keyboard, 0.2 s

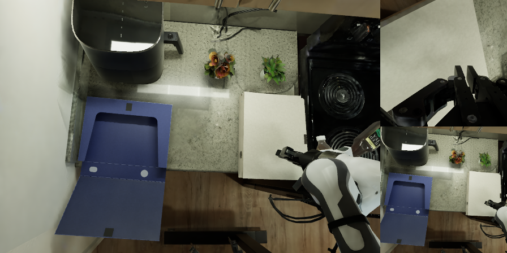R 378 887 43, -35 91 23, -82 -42 39, 12. Camera 1050, 8 99 15, 100 -8 0

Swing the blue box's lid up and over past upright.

> a21 f1 s15 k1 e1 j4 z9
